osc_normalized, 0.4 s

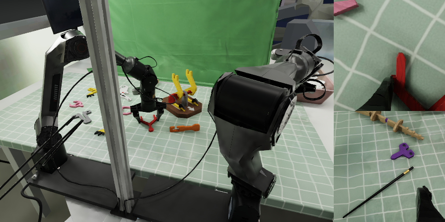R 279 -368 227, 74 -7 -66, -9 -100 1, 23. L 311 91 13, 23 13 -97, 49 -87 0, 73. Camera -390 -207 531, 81 25 -54, 29 -96 0

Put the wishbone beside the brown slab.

[0.000, 0.000, 0.000, 0.000, 0.000, 0.000, 0.54, 0.008, -0.007, 0.011, -0.004, -0.007, -0.008, -0.68]
